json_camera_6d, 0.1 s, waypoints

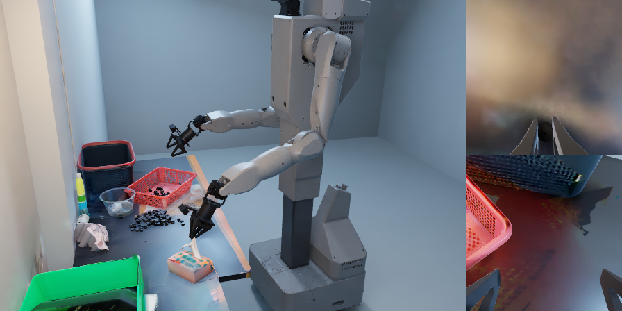R -323 -27 2245, -75 66 2, -38 -45 80, 89. L -157 312 1675, -48 87 10, -38 -31 87, 13. Base. Camera 884, 0 -94 -34
{"right": {"position": [-0.323, -0.027, 2.245], "rotation": [-0.542, -0.595, -0.594, -0.384, -0.453, 0.805], "gripper": 0.089}, "left": {"position": [-0.157, 0.312, 1.675], "rotation": [-0.789, -0.383, -0.480, -0.380, -0.309, 0.872], "gripper": 0.013}, "base": [0.000, 0.000, 0.000]}

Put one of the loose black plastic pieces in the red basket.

{"right": {"position": [-0.323, -0.027, 2.245], "rotation": [-0.543, -0.594, -0.594, -0.383, -0.453, 0.805], "gripper": 0.089}, "left": {"position": [-0.162, 0.309, 1.683], "rotation": [-0.789, -0.383, -0.481, -0.380, -0.312, 0.871], "gripper": 0.000}, "base": [0.000, 0.000, 0.000]}
